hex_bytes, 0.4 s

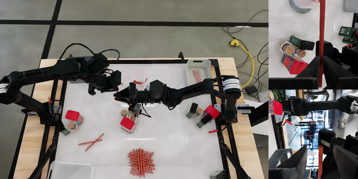R -84 825 350, -100 3 1, -3 -100 0, 33. L -89 817 383, 62 78 -1, 78 -62 2, 4. Camera 1049, -1 91 42, 100 1 0

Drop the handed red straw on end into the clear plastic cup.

7FB7FC8048058087E9FFF805805800800804809FFF
